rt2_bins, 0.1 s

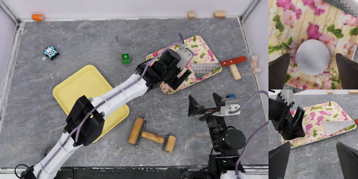R 291 -281 138, 99 13 -2, 13 -99 -6, 85. L 429 -194 39, 48 -56 -67, -76 -65 -1, 84. Camera 64 -39 817, 35 2 -94, 0 -100 -2

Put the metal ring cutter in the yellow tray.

0 128 128 128 128 128 128 0 121 138 133 131 131 132 1
